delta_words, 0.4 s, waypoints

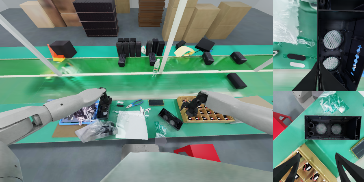R 416 728 239, -22 94 -26, -76 0 64, 75. L -270 790 330, 1 99 -11, -100 0 -6, 4. Base. Head 0 58. Camera 904, 0 84 54, 100 0 0

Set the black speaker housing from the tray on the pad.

R right 0 tipaway 0 open 2 L right 48 up 63 near 17 tipnear 1 ccw 8 tipleft 1 close 4 B500500500
